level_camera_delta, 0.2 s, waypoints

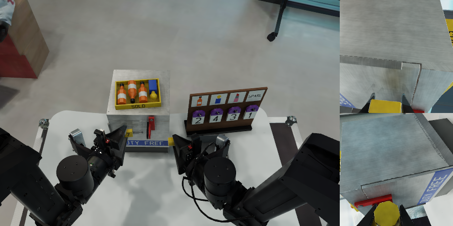R 22 617 347, -50 22 84, 0 97 -26, 21. L -110 616 370, 42 14 89, 0 -99 16, 24. Camera 780, 1 82 58, 100 -1 0

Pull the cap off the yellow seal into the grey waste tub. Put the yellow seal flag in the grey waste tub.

R501497500500501500479 L496498500500500500476
